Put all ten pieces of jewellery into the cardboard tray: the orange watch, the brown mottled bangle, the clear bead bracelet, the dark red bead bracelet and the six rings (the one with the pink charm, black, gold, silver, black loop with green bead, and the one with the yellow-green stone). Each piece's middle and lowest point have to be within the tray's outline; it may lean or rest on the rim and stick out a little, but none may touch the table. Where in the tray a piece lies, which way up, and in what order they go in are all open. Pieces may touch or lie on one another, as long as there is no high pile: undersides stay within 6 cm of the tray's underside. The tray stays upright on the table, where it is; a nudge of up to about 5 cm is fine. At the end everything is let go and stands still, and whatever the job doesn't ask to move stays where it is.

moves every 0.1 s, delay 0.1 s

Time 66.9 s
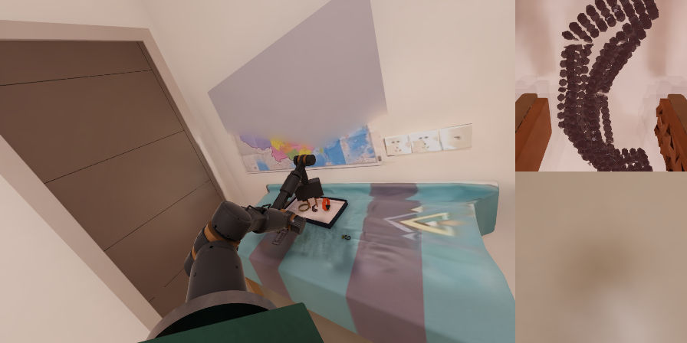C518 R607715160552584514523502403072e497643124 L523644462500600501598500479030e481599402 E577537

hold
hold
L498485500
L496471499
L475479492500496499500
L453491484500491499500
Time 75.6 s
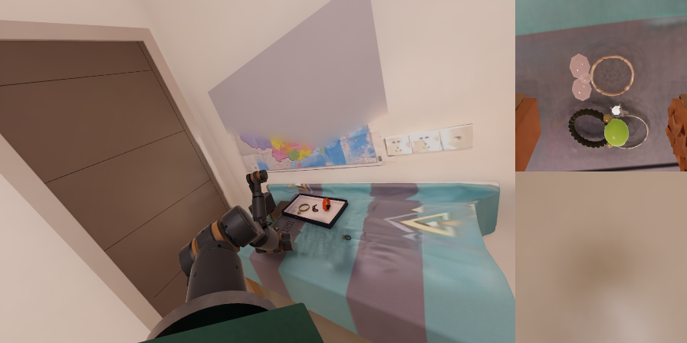C518 R607715160552584514523502403072e497643124 L460641452500600501570499571036e460619391 E577537

L501520498499496500500
L500516499
L500511500
L500507499
L500504499
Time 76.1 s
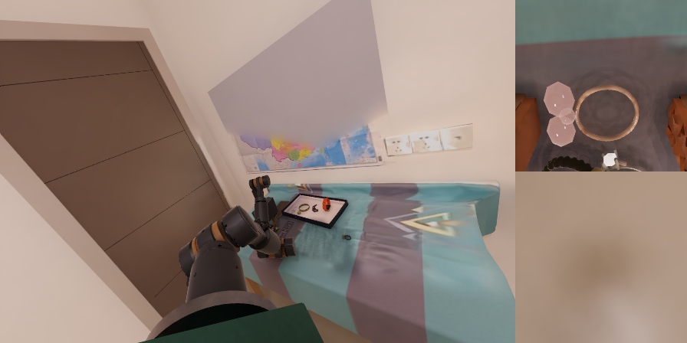C518 R607715160552584514523502403072e497643124 L461649452501600501567499575036e460622388 E577537

hold
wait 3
L500499500
L500498500
L500499500500500500477
L500500500500500500477
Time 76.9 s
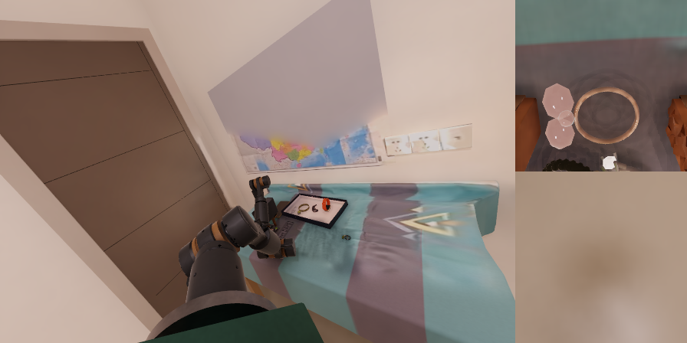C518 R607715160552584514523502403072e497643124 L461649452501600501566499575032e460622388 E577537

L500500500500500500485
L500500500500500500489
L500500500500500500489
L500500500500501500489
L500496500
L500492500
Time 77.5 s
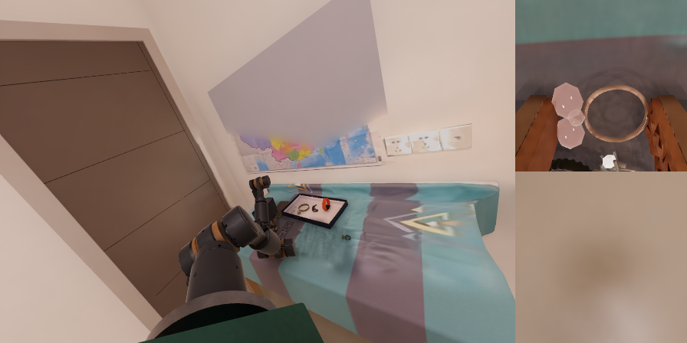C518 R607715160552584514523502403072e497643124 L461649452501600501567499575025e460622388 E577537

L500486500
L500481500
L500479501
L500479501
L500488501
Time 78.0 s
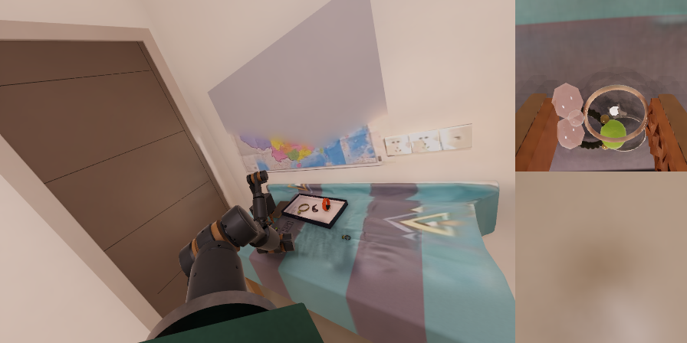C518 R607715160552584514523502403072e497643124 L460641451501600500567499574025e461619391 E577537

L500497501
hold
hold
L515497501500507500490
L529494502501514500490
L533496503501521500490
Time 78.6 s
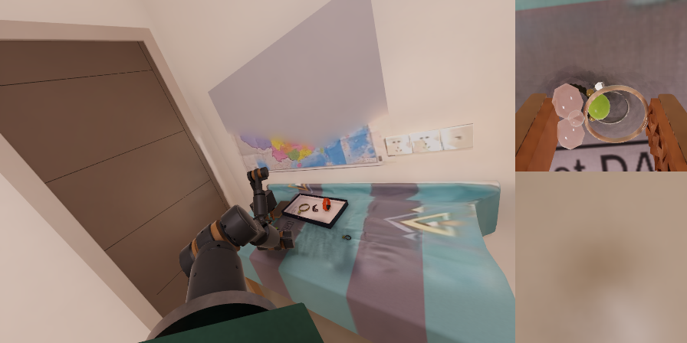C518 R607715160552584514523502403072e497643124 L465637452501600501572499569025e462617393 E577537

L534499503500527500490
L534499503500528501490
L534499503500528501490
L536500503500529500490
L537500503500528500490
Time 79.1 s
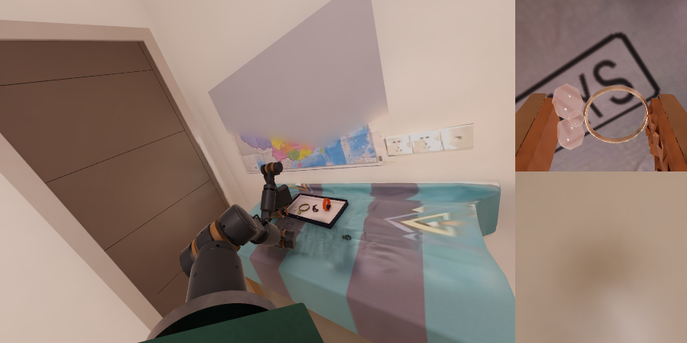C518 R607715160552584514523502403072e497643124 L484637453501600501597499525025e465614396 E577537

L539499503500528500490
L540499504500528500490
L537503503500526500490
L535507503500526500490
L521516502500517501490
